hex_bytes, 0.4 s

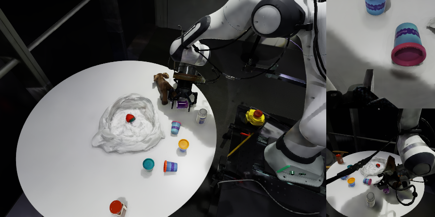R 88 787 579, -16 65 -74, -98 -2 19, 81. Camera 860, 0 80 60, 100 0 0

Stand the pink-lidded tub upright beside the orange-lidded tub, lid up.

8018047F98037FE7FA158
